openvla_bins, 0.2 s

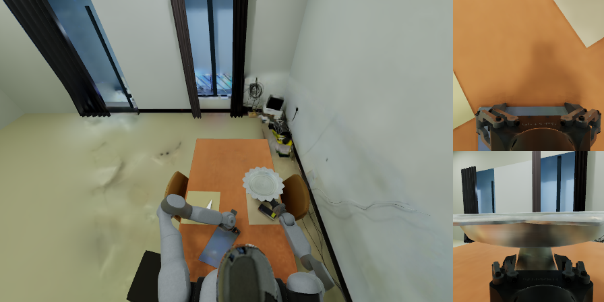R 279 289 1346, -43 -62 66, 90 -31 29, 67. L 36 578 1250, 11 57 82, 86 36 -37, 102. Camera 1300, -1 -70 -72

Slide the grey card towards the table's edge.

128 128 128 128 128 128 65 123 135 121 129 130 130 255
